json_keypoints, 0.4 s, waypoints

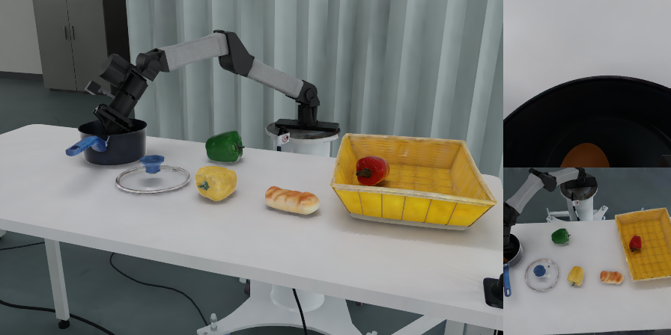R 474 -419 23, 51 -39 -77, -76 -61 -20, 41. Camera 1599 301 441, -90 -27 -34, -29 96 0
{"arm": {"points": [413.1, -372.2, 115.5, 497.5, -400.2, 29.3, 451.1, -437.5, 17.4]}}

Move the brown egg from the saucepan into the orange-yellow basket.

{"arm": {"points": [401.3, -370.5, 167.9, 485.4, -404.0, 84.4, 442.9, -437.1, 73.0]}}
